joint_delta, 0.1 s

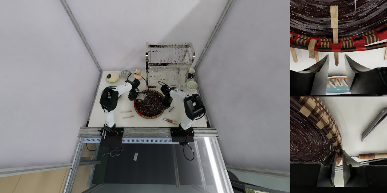R joints 26 97 59 -52 0 52, 218 -170 46, -1 0 -100, -44 -90 0, 14. L joints -29 114 81 -56 5 77, 324 149 45, -3 -9 -99, -96 27 1, 34. Camera -190 -4 979, 50 2 -87, 1 -100 -2

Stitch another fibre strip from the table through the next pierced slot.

R500505498489513509486 L500496502490511498501
